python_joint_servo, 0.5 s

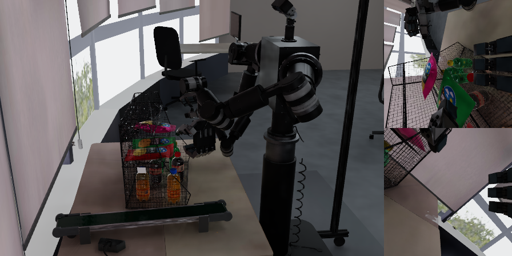R joints 95 -73 -123 -49 85 -125 -9, 347 -458 256, 93 4 -36, -5 100 -2, 114, tips -112 -41 144, -161 -173 131, -136 -195 131, -109 -214 123. L joints -146 -94 -37 62 -38 -114 -3, 400 -48 260, 53 -84 -11, -57 -25 -78, 67, tips -113 58 136, -125 133 135, -101 153 135, -76 171 128. Camera 551 1839 1002, -10 -93 -34, -99 10 0
right.servo_j([1.660, -1.272, -2.154, -0.856, 1.488, -2.184, -0.151])
right.gripper.move(0.114)
right.move_thumb(-0.112, -0.041, 0.144)
right.move_index(-0.161, -0.173, 0.131)
right.move_middle(-0.136, -0.195, 0.131)
right.move_ring(-0.109, -0.214, 0.123)
left.servo_j([-2.543, -1.647, -0.641, 1.090, -0.665, -1.997, -0.059])
left.gripper.move(0.067)
left.move_thumb(-0.113, 0.058, 0.136)
left.move_index(-0.125, 0.133, 0.135)
left.move_middle(-0.101, 0.153, 0.135)
left.move_ring(-0.076, 0.171, 0.128)

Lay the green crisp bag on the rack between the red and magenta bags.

right.move_thumb(-0.112, -0.040, 0.144)
left.servo_j([-2.485, -1.578, -0.662, 1.460, -0.753, -2.228, -0.254])
left.gripper.move(0.066)
left.move_thumb(-0.113, 0.059, 0.136)
